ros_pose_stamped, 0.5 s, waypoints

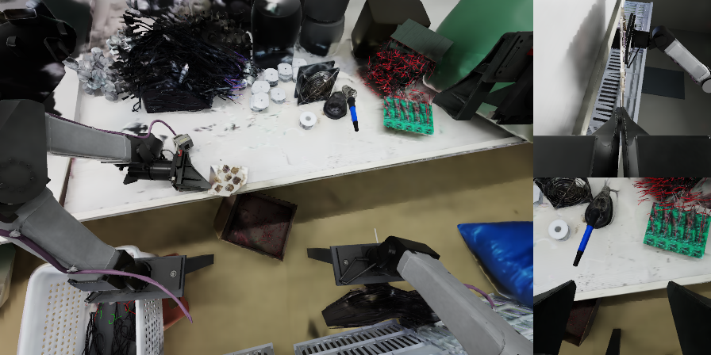R 270 -357 307, 85 -2 -53, -2 -100 0, 87. L 224 141 38, -5 -99 -16, 5 -17 99, 0. Camera 56 -4 551, 33 -4 -94, -6 -100 2
right_pose: {position: {x: 0.2696, y: -0.3566, z: 0.3074}, orientation: {x: 0.874, y: -0.010, z: 0.486, w: 0.004}}
right_gripper: {position: 0.0870}
left_pose: {position: {x: 0.2244, y: 0.1414, z: 0.0380}, orientation: {x: 0.763, y: 0.003, z: -0.032, w: 0.646}}
left_gripper: {position: 0.0002}

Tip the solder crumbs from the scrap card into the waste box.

right_pose: {position: {x: 0.2697, y: -0.3566, z: 0.3076}, orientation: {x: 0.874, y: -0.010, z: 0.486, w: 0.004}}
left_pose: {position: {x: 0.2339, y: 0.1427, z: 0.0499}, orientation: {x: 0.742, y: -0.002, z: -0.011, w: 0.670}}
left_gripper: {position: 0.0000}
